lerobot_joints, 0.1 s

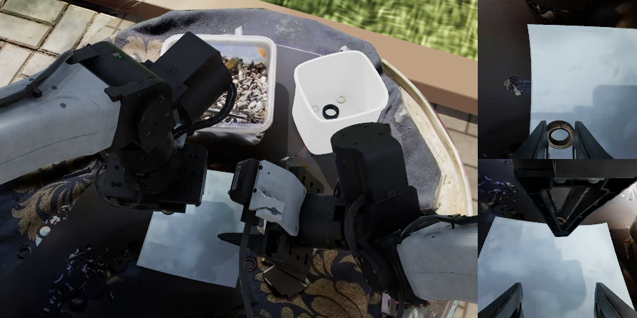R joints 27 109 45 27 -43 -40, 324 -17 46, 21 87 -45, 97 -14 18, 49. L joints -37 120 93 -57 -2 -35, 341 63 40, 10 -3 -99, -3 -100 3, 19. Camera 14 -54 699, 51 5 -86, 8 -100 -1
{"right_j1.pos": 26.8, "right_j2.pos": 109.2, "right_j3.pos": 44.7, "right_j4.pos": 26.5, "right_j5.pos": -42.8, "right_j6.pos": -39.8, "right_grip.pos": 50, "left_j1.pos": -36.8, "left_j2.pos": 120.3, "left_j3.pos": 92.5, "left_j4.pos": -56.7, "left_j5.pos": -1.9, "left_j6.pos": -34.8, "left_grip.pos": 19}

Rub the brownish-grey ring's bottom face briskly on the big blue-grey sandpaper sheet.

{"right_j1.pos": 27.4, "right_j2.pos": 113.7, "right_j3.pos": 44.9, "right_j4.pos": 26.2, "right_j5.pos": -41.6, "right_j6.pos": -39.0, "right_grip.pos": 51, "left_j1.pos": -37.4, "left_j2.pos": 120.4, "left_j3.pos": 90.9, "left_j4.pos": -56.4, "left_j5.pos": -1.9, "left_j6.pos": -38.6, "left_grip.pos": 14}
